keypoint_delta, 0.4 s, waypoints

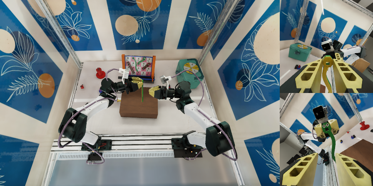R 58 670 392, -100 -3 6, 3 69 73, 39. L 1 629 431, 98 -18 11, 3 -42 -91, 23. Camera 973, -1 87 50, 100 1 0

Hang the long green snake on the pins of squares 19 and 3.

R500500500500503503500497497 L500484487497497515499475474
